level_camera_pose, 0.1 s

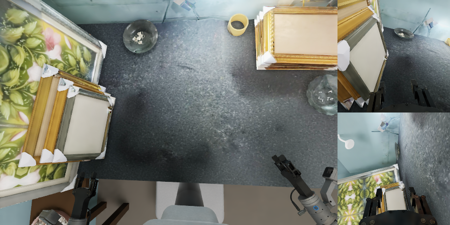R 323 717 -75, -53 11 84, 3 99 -12, 50. L -374 671 -140, 5 27 96, 96 -29 4, 49. Camera 880, -11 99 13, 99 11 0
R581679231447511584503599488050 L406668215505527596596471504049

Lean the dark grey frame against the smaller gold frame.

R581679231447512584503599488050 L408669214504528596595471504050
